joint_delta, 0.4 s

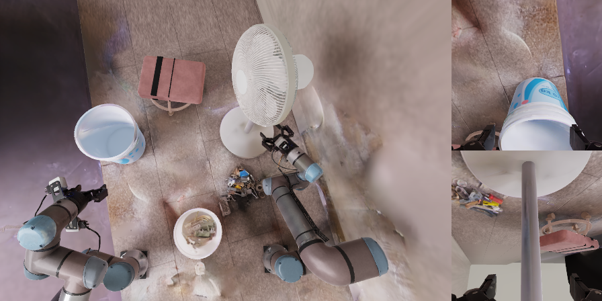R joints -79 -102 -119 18 111 -7, 652 -297 322, 78 51 -36, -54 84 2, 88. L joints 71 -126 112 -103 -82 -15, 379 437 420, 48 -2 -88, 1 100 -1, 88. Camera 304 -6 1363, 22 -8 -97, -2 -100 8

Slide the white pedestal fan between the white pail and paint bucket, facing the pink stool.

R483427539590550498500
